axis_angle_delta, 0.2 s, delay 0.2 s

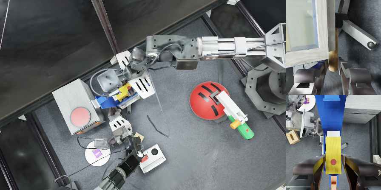R 265 37 162, -1 44 -90, 100 2 0, 28. L 258 116 39, 90 -5 -44, -44 1 -90, 16. Camera 131 52 753, 15 -8 -99, -51 -86 0

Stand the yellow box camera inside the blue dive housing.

right position: 0.3 -0.2 -2.0; rotation: -0.86 0.51 -0.03 1.2; gripper: 0.0
left position: 0.0 0.0 0.0; rotation: -0.52 0.30 0.80 0.1; gripper: 0.0
